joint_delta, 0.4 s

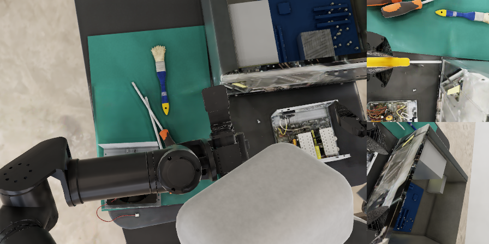R joints 59 -8 -47 -159 -29 44 33, 260 -335 252, 77 22 -60, 26 -96 -2, 92. L joints -57 23 -100 -119 126 -6 80, 249 -77 105, 20 -17 -96, -14 -98 14, 18. Camera 151 62 1157, 16 -5 -99, -32 -95 0

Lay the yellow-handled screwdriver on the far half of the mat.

L467549514546543551440482
